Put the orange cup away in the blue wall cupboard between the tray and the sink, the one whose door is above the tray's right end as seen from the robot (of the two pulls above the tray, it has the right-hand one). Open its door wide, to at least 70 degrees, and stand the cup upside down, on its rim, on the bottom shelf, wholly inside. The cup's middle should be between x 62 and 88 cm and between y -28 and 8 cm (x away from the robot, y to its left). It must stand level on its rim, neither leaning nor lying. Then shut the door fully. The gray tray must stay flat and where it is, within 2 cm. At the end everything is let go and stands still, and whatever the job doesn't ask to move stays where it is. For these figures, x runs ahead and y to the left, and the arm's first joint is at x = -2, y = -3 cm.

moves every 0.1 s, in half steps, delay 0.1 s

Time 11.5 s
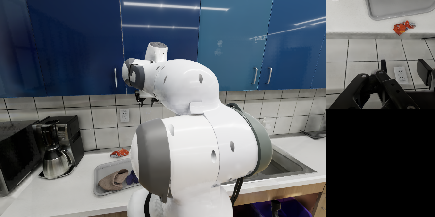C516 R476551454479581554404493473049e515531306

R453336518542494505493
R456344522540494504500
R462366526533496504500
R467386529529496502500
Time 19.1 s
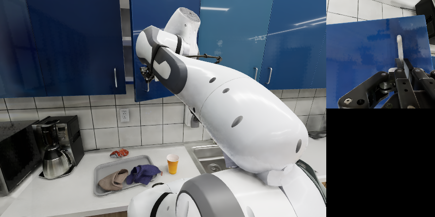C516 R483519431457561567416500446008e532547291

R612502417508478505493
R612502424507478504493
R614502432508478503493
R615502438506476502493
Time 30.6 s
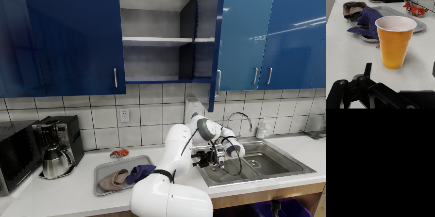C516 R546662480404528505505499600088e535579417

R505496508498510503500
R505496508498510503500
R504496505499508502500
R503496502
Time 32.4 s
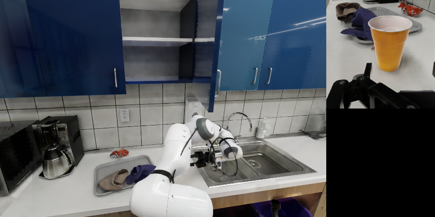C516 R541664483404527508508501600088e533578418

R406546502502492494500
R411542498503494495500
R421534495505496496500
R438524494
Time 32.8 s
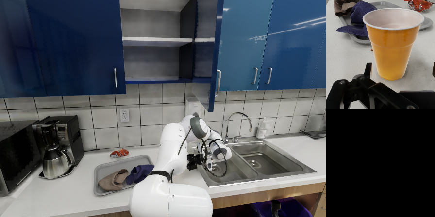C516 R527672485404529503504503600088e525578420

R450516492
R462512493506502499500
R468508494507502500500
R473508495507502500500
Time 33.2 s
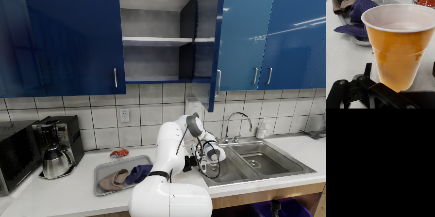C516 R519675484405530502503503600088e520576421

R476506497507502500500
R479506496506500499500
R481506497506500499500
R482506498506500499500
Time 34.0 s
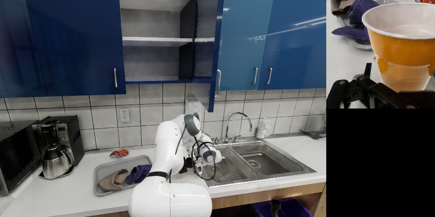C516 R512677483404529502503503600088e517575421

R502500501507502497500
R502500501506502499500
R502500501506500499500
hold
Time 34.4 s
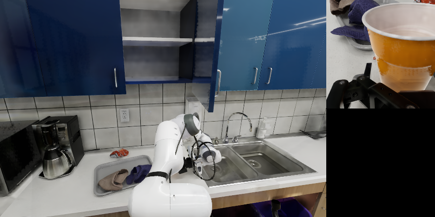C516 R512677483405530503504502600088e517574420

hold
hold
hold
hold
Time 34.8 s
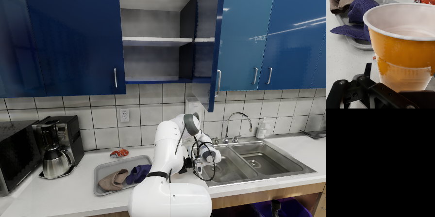C516 R512677483405530503504501600088e517574420

hold
hold
hold
hold
R500500500500500500460
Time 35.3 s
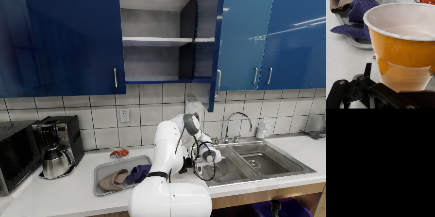C516 R512677483405530503504500600088e516574420

R500500500500500500460
R500500500500500500460
R500500500500500500460
R498500499500500500460
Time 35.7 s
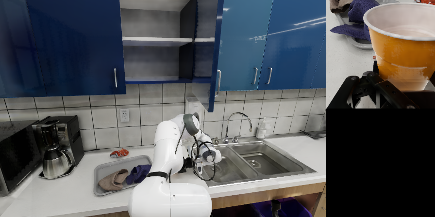C516 R512677483405530503504500600069e516574420

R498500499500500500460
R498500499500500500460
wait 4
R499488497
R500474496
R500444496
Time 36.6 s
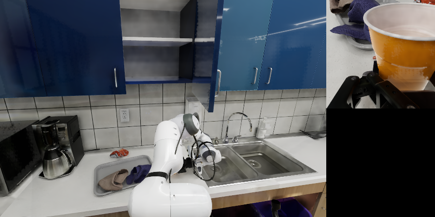C516 R512677483405530504504500600069e516574420

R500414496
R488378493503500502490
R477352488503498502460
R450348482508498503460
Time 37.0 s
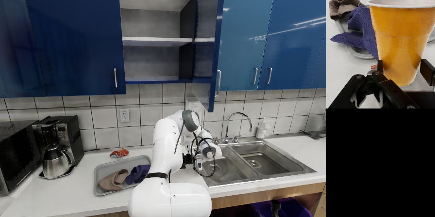C516 R512667484405531505505497600055e514567417

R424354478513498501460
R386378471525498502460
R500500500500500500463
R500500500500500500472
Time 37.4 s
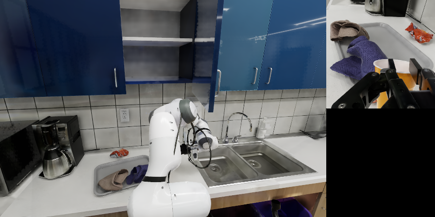C516 R501647484404529507504488599023e509553409

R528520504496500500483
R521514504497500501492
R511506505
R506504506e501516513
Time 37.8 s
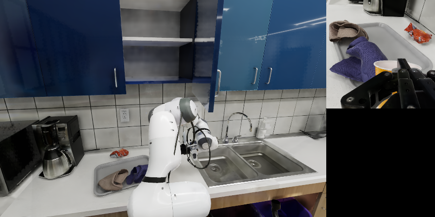C516 R502648483405529509506488599000e509551408

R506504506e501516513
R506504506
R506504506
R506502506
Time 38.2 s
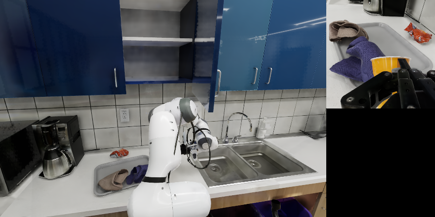C516 R502648484405529509505488599000e509551408

R507500504
R505500503
R503498502
hold
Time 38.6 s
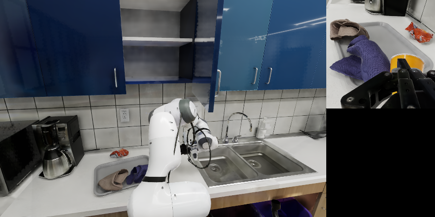C516 R503649484405529507504489599000e509553409

hold
hold
hold
hold
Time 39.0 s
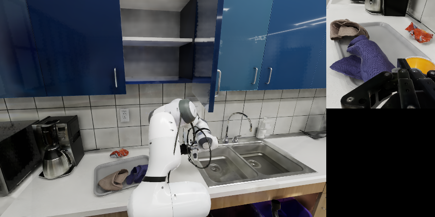C516 R503649484405529507504488599000e509553410

hold
R496496502497502493540
R492492505495504485540
R488488511491510469540
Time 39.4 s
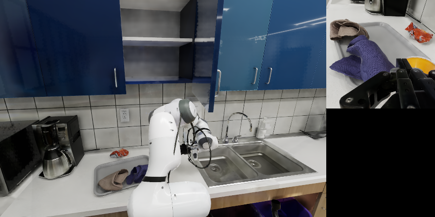C516 R503649484405529507504489599008e508553409

R479482518489514453540
R472472518486518437540
R470464514482522427540
R475462510479526421540
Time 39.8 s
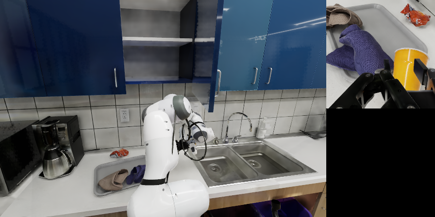C516 R503648490414551510507493599046e501547404

R482464510479528418538
R493472507479528421529
R504480509480528423519
R512490507482526434510e469474447
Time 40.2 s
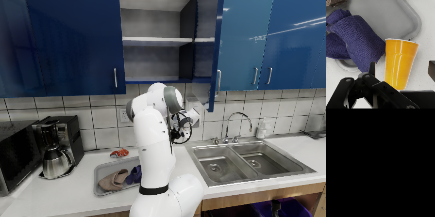C516 R500643495444582511518499598083e490536390

R519496507484522443500e470488469
R522498507490516456500
R523494508493512467500
R520496506498508477500
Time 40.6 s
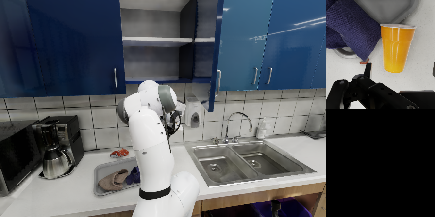C516 R501642496470595507529502596088e485535386

R518500505500504486500
R515502502500500488500
R511504502501500491500
R508502503501498491500
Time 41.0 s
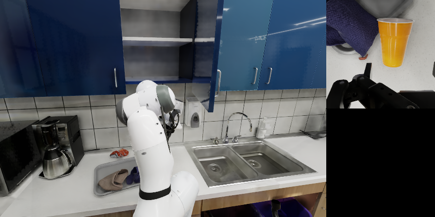C516 R502641497475596507532502595088e484535385

R506502502502498494500
R503502502502498494500
hold
hold
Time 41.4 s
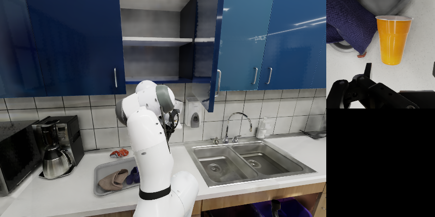C516 R503641497477597507531501595088e484535385

hold
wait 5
R497520501501500498500
R495540504500502496500
R487566509
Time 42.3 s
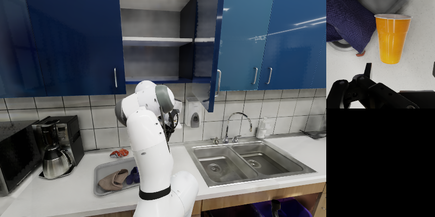C516 R503642497479597507531500595088e483535386

R481588514501504498500
R480584516
R484592518502506501500
R485594519
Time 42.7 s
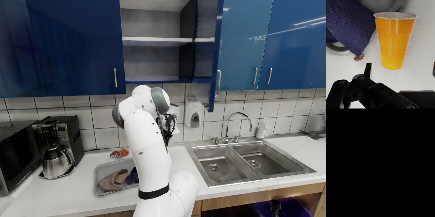C516 R501652498482598507533500594088e479539389

R488586519
R487586518
R485582516
R484574518
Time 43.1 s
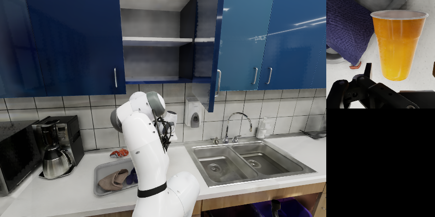C516 R499665498483598507536500593088e475545394

R485560519502498504500
R485550519
R487540520504498505500e507522526
R488534519504498505500e509518523
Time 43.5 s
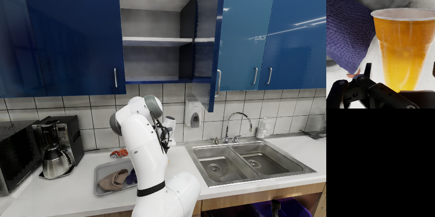C516 R498674498484598506536500593088e473549397

R489528517505498508500
R489524517505498508500
R489522517505498508500
R488524516503496507500
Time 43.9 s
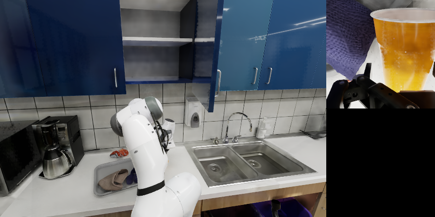C516 R497678498484598507537500593088e473550399

R488524516503496507500
R489520517504496505500
R492514516504498505500
R494510517504498505500
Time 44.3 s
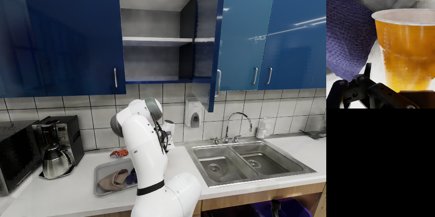C516 R496680498484598506536500593088e473551400

R494506517503498507500
R494506517503498507500
R494506517503498507500
R494506513503498507500
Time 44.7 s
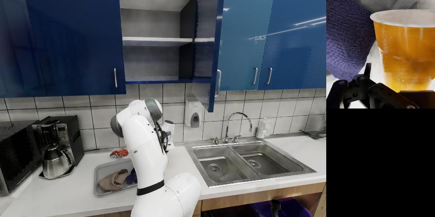C516 R496681499483598507536500593088e473552400

R497504508
R498502503
hold
R497498498
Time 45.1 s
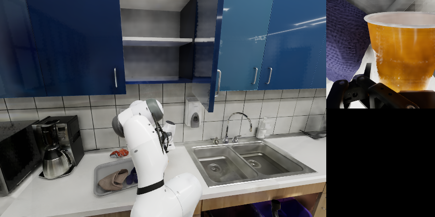C516 R496682500481598508536499593088e474553402

R495498497
R498500496
R498498496
R498498496
R499498497
R499498497
R498498496
R499498497500500500460
R499498497500500500460
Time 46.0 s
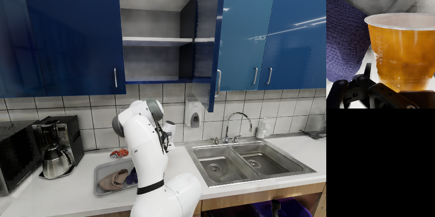C516 R495682500481598508535499594087e474553402

R499498497500500500460
R499498497500500500460
R499498497500500500460
R499498497500500500460
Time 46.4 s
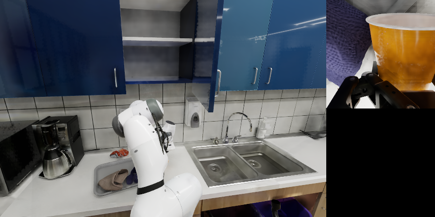C516 R495682500480598508535499594071e474553402

R499498497500500500460
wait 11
R499486497
R499474494
R499444494
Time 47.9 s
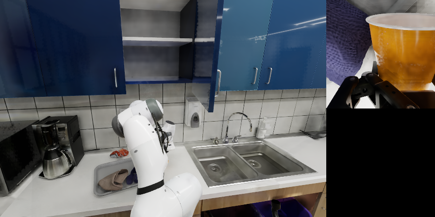C516 R495681500481598508535499594071e474552401

R497418493
R499386490498492499490
R498364485498486499490
R499364476498474499490
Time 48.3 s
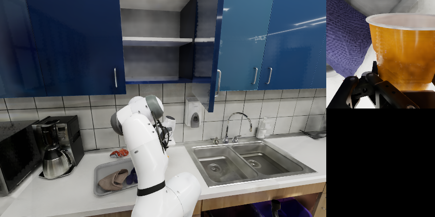C516 R495670500481598508532498595071e475547397

R499372468498466499490
R500394460498450499490
R500410455499436497490
R502426449500422496490
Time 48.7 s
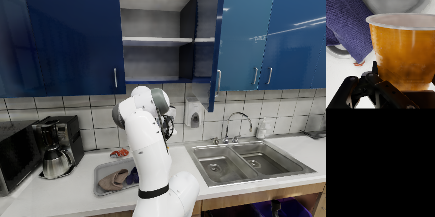C516 R495652497479598504514499599071e480538389

R503436447500412496490
R501444446502408494490
R502450449503406495490e550466458
R499454450504406493490e550466458
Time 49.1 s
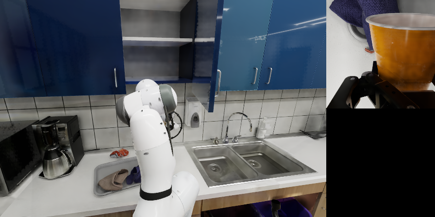C516 R495643489480598495472499596071e486533383

R498456451504404493490
R497456453507404493490
R497454456510404492490
R494454456513406491490
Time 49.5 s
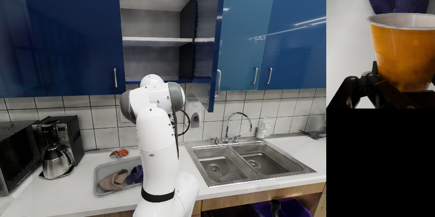C516 R494637482487599489430499572071e492529377

R487452456515406491490
R480446461525408490490
R471440467534410491490
R455420481551424490490
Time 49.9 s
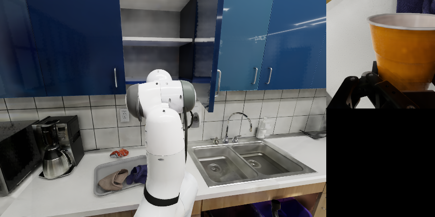C516 R493632475497599490405501533071e500524368

R441402489565436494490
R431366497580458496490
R426336498592478501490
R436312497594494505490
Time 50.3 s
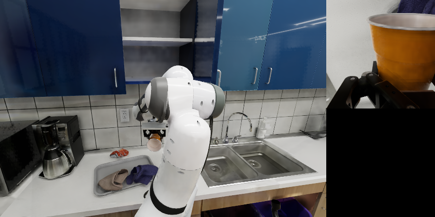C516 R486619474504598518400504502071e517522352

R448302493591502506490
R461300490585506504490e530528351
R469302490581508504490e502526366
R475304491575508500490
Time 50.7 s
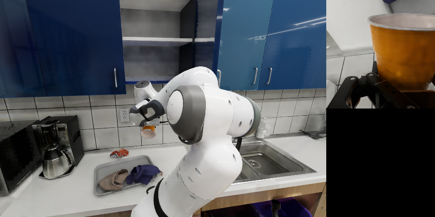C516 R478592473503582558400501503071e529525331

R479306492572508498490
R481306493570508497490
R481306493569506496490
R483304494567506495490
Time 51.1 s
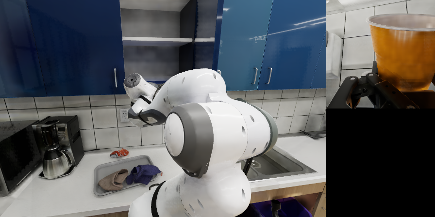C516 R475563471507557582400501508071e527529315

R482302495565506494490
R482296503565504494490
R479294508564504493490e413498473
R479304518559502492490e407490493
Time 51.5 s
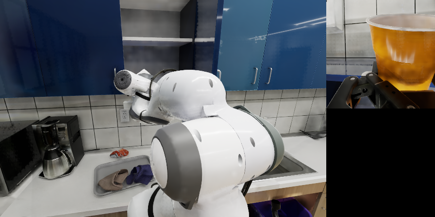C516 R474536468512528595401500512071e521532306

R477312526557502491490
R477342540548500492490
R476368553539498494490
R474410564525496494490
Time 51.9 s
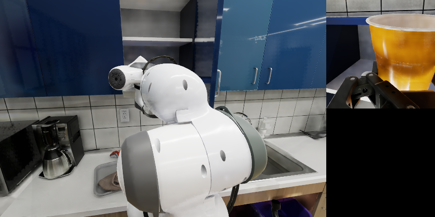C516 R475510468517500599401500517071e511532303

R474442571515494495490
R470468562507492497490
R469480549504490498490
R470486536501490498490
